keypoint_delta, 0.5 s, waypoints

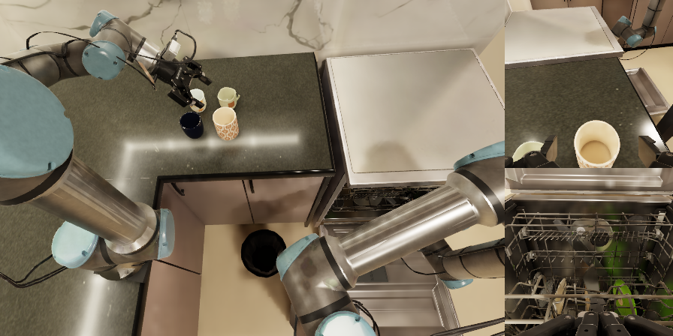R 559 1063 396, -1 81 59, -100 0 -2, 0. L -185 617 562, 69 72 -12, -17 0 -98, 88. Camera 1662, -6 89 44, 100 7 0

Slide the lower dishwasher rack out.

R500490495496500501505500501 L500500500500500500500500500
